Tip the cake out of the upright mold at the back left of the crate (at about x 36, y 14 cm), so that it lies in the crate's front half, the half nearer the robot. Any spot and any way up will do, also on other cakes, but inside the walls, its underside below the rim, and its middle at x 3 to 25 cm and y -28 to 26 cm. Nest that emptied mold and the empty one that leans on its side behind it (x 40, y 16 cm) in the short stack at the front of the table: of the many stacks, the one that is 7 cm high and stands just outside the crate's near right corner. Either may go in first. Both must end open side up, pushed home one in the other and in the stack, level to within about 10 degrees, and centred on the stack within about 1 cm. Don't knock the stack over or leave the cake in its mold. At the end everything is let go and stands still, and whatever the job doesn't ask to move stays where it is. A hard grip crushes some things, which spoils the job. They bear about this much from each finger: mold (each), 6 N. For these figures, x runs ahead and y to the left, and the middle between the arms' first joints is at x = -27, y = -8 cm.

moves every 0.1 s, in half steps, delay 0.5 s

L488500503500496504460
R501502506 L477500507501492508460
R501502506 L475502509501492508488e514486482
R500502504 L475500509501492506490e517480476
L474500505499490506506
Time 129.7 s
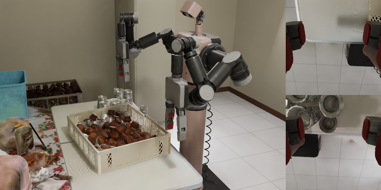C520 R469666793502600499464501593105e480612823 L542673594502600499465501594105e570619583

L475500507499490508500
L475500509501492508500
L475500509501492508500e507494491
L475500507501490508500e507494491
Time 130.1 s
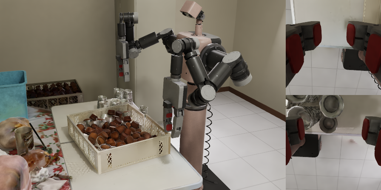C520 R469666793502600499464501593106e480612823 L537674596497600500460499592051e572619581

L476500505499490508500
L485500506500496504500
L485500506500496504500
L475500509501492508500
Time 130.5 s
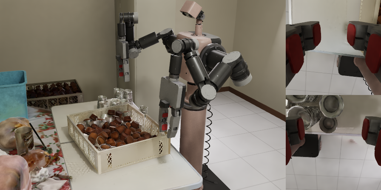C520 R469666793502600499464501593106e480612823 L532674597491600499454497589053e572618581

L473500509501490508500
L473500509501490508500
L475500509501492508500
L475500509501492508500
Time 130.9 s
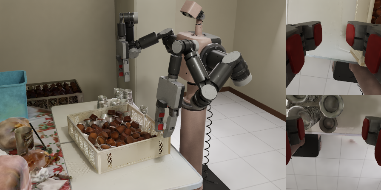C520 R469666793502600499464501593106e480612823 L527674598487599498449495586050e573619580

L485500506500494504500
L483500506500494504500
L475500509499492508500
L475500509499490508500
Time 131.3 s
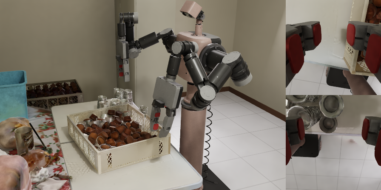C520 R469666793502600499464501593106e480612823 L521675599481598497444492582051e572620581

L475502511501492508500
L473500509501492508500
L473500509501490508500
L483500508501494506500
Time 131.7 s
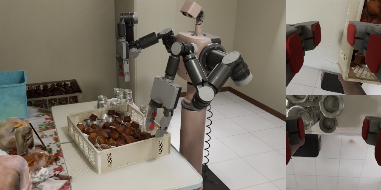C520 R469666793502600499464501593106e480612823 L517675600477597496440489579053e571621582

L485500506500494504500
L477500507501492506500
L473500509501492508500
L475500509501490508500
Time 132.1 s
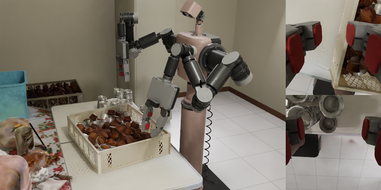C520 R469666793502600499464501593106e480612823 L511676602471596494435485575049e570623584

L475502509501490508500
L475502509501492508500
L485500508500496504505
L483500508501494506500
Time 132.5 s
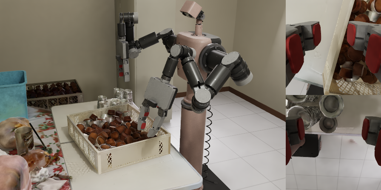C520 R469666793502600499464501593106e480612823 L506676603467594492432482571052e569625586

L475500507501490508500
L475502509501492508500
L473500511501492508500
L475500509501490506500
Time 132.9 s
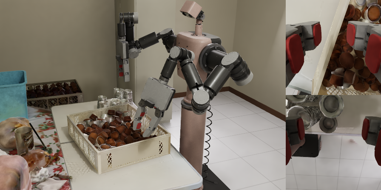C520 R469666793502600499464501593106e480612823 L501677605463592490429478567052e568627588

L475500509501490508500
L483500506501494506500
L485500506500496504500
L477500509501492506500
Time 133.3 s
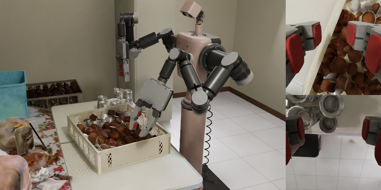C520 R469666793502600499464501593106e480612823 L496677606458590488427474563050e567629589

L473500509501490508500e489520529
L475500509501492508500e490524531
L475502511501492508500
L473502511501490508500
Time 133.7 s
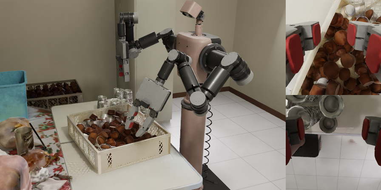C520 R469666793502600499464501593106e480612823 L491677608455588486424470558053e566631592

L485502508500494504500
L485502506500494504500
L476504505501492506500e495520531
L474506505501494506500e496524535
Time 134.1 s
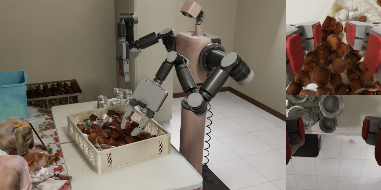C520 R469666793502600499464501593106e480612823 L486677609451585483423466554050e564634596

L475506509503492506500
L475506507501492506500
L473506507501492506500
L484504504500496504500e499516526
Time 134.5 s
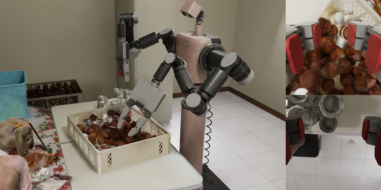C520 R469666793502600499464501593106e480612823 L481678611448583480422463550052e563636600

L488506501e501518524
L482514502502496502500
L480516500
L480516500
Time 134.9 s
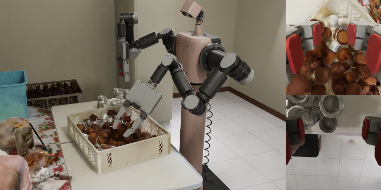C520 R469666793502600499464501593106e480612823 L475680612445581477421459545053e562639605

L482514498500498502500
L484510500e503514522
L486510500502496500500e501514526
L486510502
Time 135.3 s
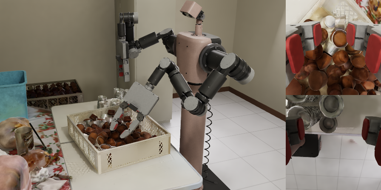C520 R469666793502600499464501593106e480612823 L472682612444580476421458544050e563642608

L490506501
L492506501
L492508499
L492508499e503512512
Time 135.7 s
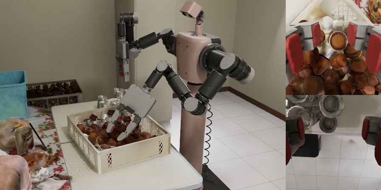C520 R469666793502600499464501593106e480612823 L468685612444579475421457543053e563644610

L494506499e504512516
L494506501
L494504501
L494504501
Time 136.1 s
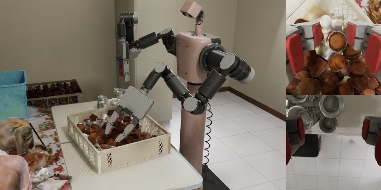C520 R469666793502600499464501593106e480612823 L466687612444579475420457543050e563644612

L496504498
L496502498
L496502500
L496502500e503508510
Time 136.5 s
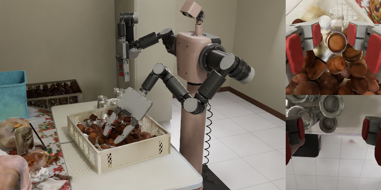C520 R469666793502600499464501593106e480612823 L464689612444579475420457542052e563645614

L496502500e503508510
L496502500
L496502500
hold
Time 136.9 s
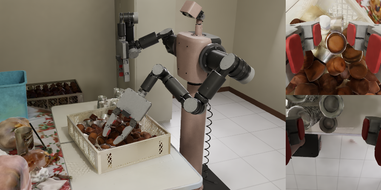C520 R469666793502600499464501593106e480612823 L463690612444579475420457542053e563645614

L498502500
L496502500
L496502500
L496502500
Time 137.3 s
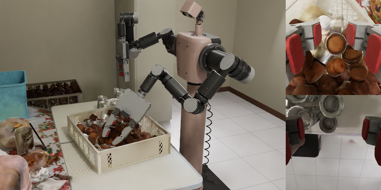C520 R469666793502600499464501593106e480612823 L462691611444579475420457542050e563646615

hold
L498500500
hold
hold
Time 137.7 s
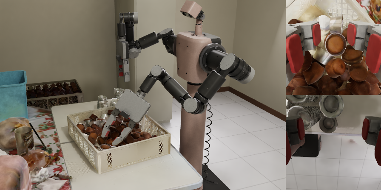C520 R469666793502600499464501593106e480612823 L462691611444579475420457542053e563646615

hold
hold
hold
hold
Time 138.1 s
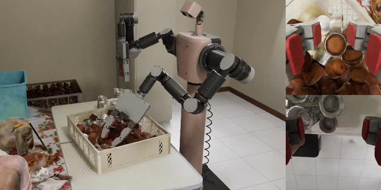C520 R469666793502600499464501593106e480612823 L461692611444579475420457542053e563646615

hold
hold
hold
hold
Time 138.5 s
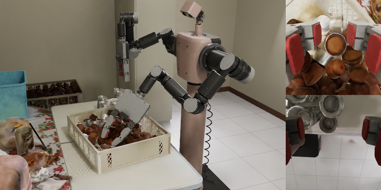C520 R469666793502600499464501593106e480612823 L461692611444579475420457542050e563646615

L492508497
L485518496
L483520494498500500500
L485518494
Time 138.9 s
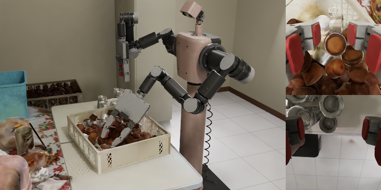C520 R469666793502600499464501593106e480612823 L461692611444579475420457542053e563646616

L485518494
L485520494
L485520494
L485518494
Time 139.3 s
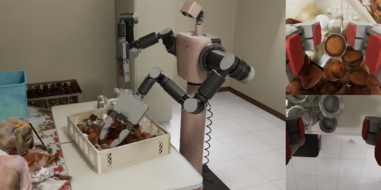C520 R469666793502600499464501593106e480612823 L459694611444579475420457542053e563646615

L489514495
L491512495
L491512495
L491512495
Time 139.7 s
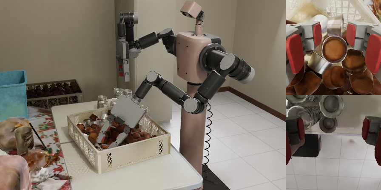C520 R469666793502600499464501593106e480612823 L456699610444579475420457542050e563646615

L492512497
L496508496
L496506496
L494508497
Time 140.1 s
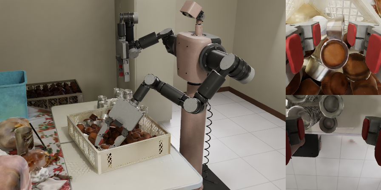C520 R469666793502600499464501593106e480612823 L453702608444579475420457542053e563646615

L496508498
L496506498
L496506498
L498504498
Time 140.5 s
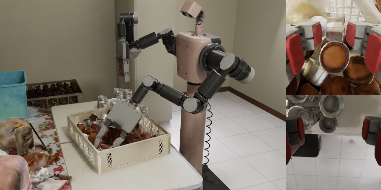C520 R469666793502600499464501593106e480612823 L452704608444579475420457542050e563645615

L498502498498500500495
L500502498498500500495
L500500500500500500496
hold
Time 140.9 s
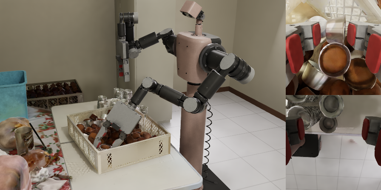C520 R469666793502600499464501593106e480612823 L451705607444579475420457542053e563645615

L500500500500500500506
hold
hold
hold
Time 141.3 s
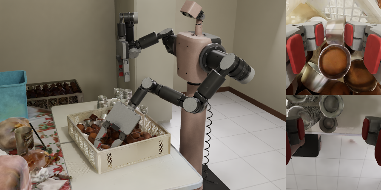C520 R469666793502600499464501593106e480612823 L450706607444579474420457542039e563645615

hold
L500502500500504498495
hold
L498502498500506498495
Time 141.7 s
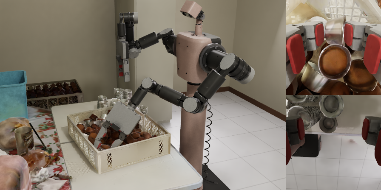C520 R469666793502600499464501593106e480612823 L450706607444579474420457542041e563645615

L498504498500508496495
L498506496500508496505
L498502498500506498500
L500502498500506496495
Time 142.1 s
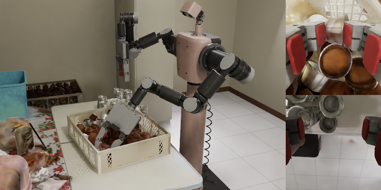C520 R469666793502600499464501593106e480612823 L450706608444579475421458544032e562645615

L498504498500506496500
L498502498500506496500
L498502498500508496500
L498502498
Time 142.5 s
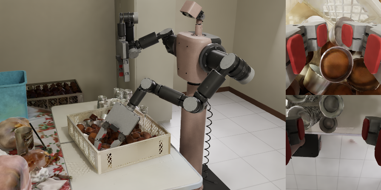C520 R469666793502600499464501593106e480612823 L450707607445580478422460548025e562644614

L500502498500506498495
L498504498500508496495
L498504498500506496500
L498502498500506498500
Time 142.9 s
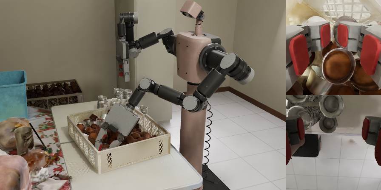C520 R469666793502600499464501593106e480612823 L450708607446582480423462551021e561642613

L498502498500506498496
L500502498500506498500
hold
hold
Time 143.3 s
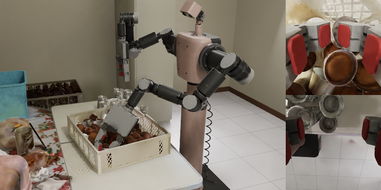C520 R469666793502600499464501593106e480612823 L449708607447583482425464555015e561641611

hold
hold
hold
hold
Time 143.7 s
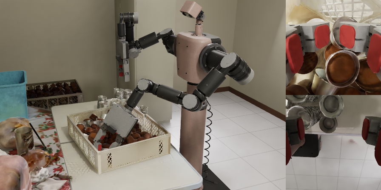C520 R469666793502600499464501593106e480612823 L449709606448584484426465558011e560639610

hold
hold
hold
hold
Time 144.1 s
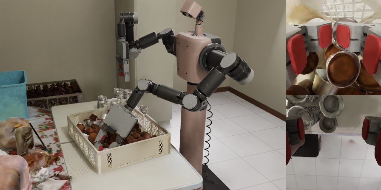C520 R469666793502600499464501593106e480612823 L449709606448584484426465558011e561639610

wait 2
L502492500
L504482500
L506470499
L510462499
L519448508
L526436519
L527438521
L524446519
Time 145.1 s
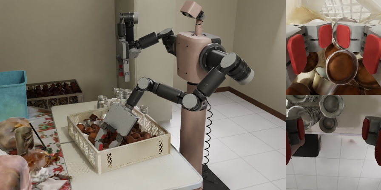C520 R469666793502600499464501593106e480612823 L450706606448584484426465558010e560639610

L513472509
L500492502
hold
hold
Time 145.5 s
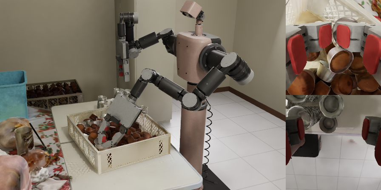C520 R469666793502600499464501593106e480612823 L455695607448584484426465558010e560637609

L503498512498506500500
L507496523498512502500
L507496527498514502500
L504498518498508500500
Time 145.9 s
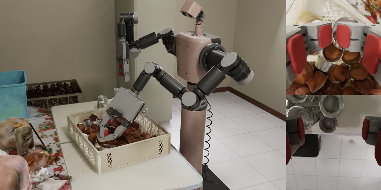C520 R469666793502600499464501593106e480612823 L456689610447583484427464558010e559636609

L504496518500510502500
L507496523498514502500
L509496523498514502500
L507496527498514502500
L507496523498512502500
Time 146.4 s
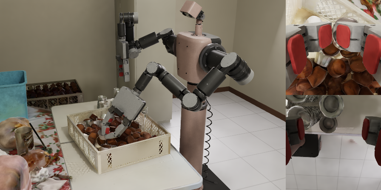C520 R469666793502600499464501593106e480612823 L458688614445583487431465564010e560638608

L507496525498514504500
L507496525498516502500
L507496525498514502500
L507494525498514502500
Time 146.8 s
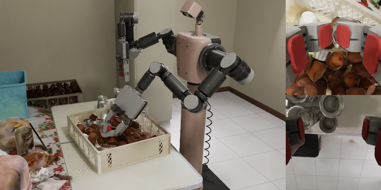C520 R469666793502600499464501593106e480612823 L459687619443582492439464571010e562639607

L507496525500514502500
L507496525500514502500
L507494525498514502500
L507494525498514504500
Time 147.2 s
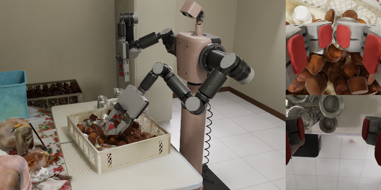C520 R469666793502600499464501593106e480612823 L460686624441581497447464577010e564641605

L507496525498514504500
L509496525498514502500
L507496525498514502500
L507496525498514502500
